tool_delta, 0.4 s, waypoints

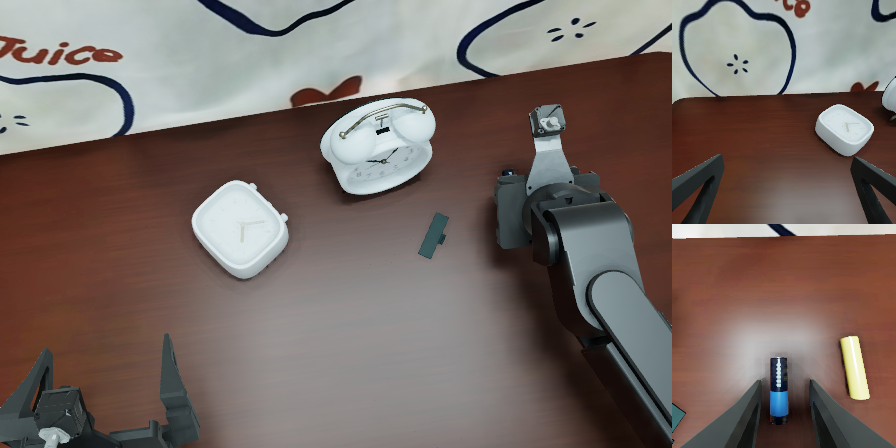R 206 718 263, -7 82 57, 99 -2 14, 37. L -195 597 66, -13 34 93, 99 3 13, 99. Camera 739, 0 96 30, 100 0 0

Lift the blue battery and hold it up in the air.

R503492510501500500499 L500500500500500500499
